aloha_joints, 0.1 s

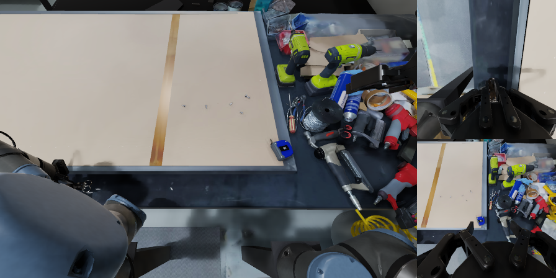R joints -72 -55 -112 -77 83 14, 375 -361 378, 45 1 -89, 2 -100 0, 87. L joints -31 -73 -146 -51 90 -32, 256 475 26, 0 0 -100, 100 0 0, 17. Camera 88 -11 692, 46 -1 -89, 0 -100 1
[-0.537, -1.268, -2.552, -0.894, 1.576, -0.550, 0.20, -1.257, -0.953, -1.950, -1.352, 1.442, 0.244, 1.00]

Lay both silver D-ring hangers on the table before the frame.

[-0.538, -1.396, -2.613, -0.707, 1.575, -0.550, 0.00, -1.257, -0.953, -1.950, -1.352, 1.442, 0.244, 1.00]
